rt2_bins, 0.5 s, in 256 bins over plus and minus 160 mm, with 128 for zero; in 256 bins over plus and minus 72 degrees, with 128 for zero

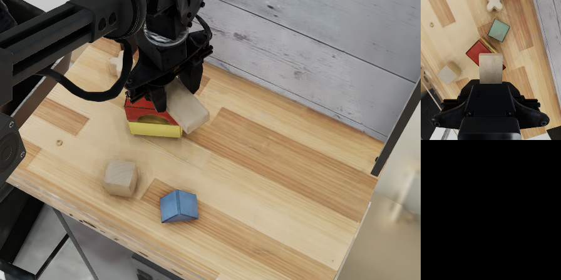R 305 15 101, 0 0 -100, 91 -41 0, 28. Camera 16 -177 611, 44 22 -87, 46 -89 0

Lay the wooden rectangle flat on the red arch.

0 127 144 122 128 129 127 169
